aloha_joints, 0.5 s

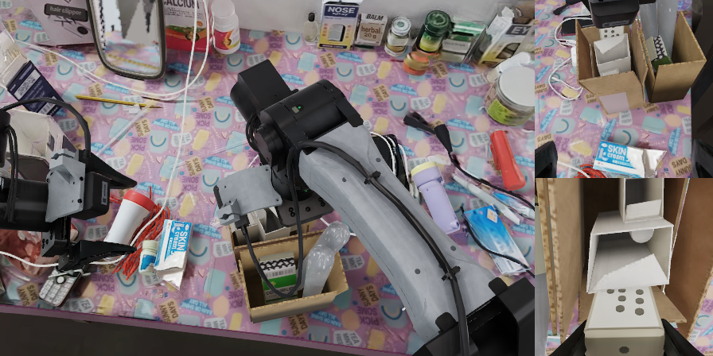R joints 40 115 110 -81 3 -78, 311 -33 153, 7 0 -100, 89 46 6, 42. L joints 8 72 59 -66 55 79, 239 172 207, 21 -80 -56, -97 -23 -3, 84. Camera 57 -34 811, 39 6 -92, 14 -99 0
[0.131, 1.257, 1.025, -1.147, 0.962, 1.382, 0.85, 0.695, 2.015, 1.912, -1.413, 0.049, -1.356, 0.42]

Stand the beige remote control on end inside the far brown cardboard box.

[0.131, 1.257, 1.025, -1.147, 0.962, 1.382, 0.85, 0.692, 2.079, 1.891, -1.382, 0.042, -1.359, 0.00]
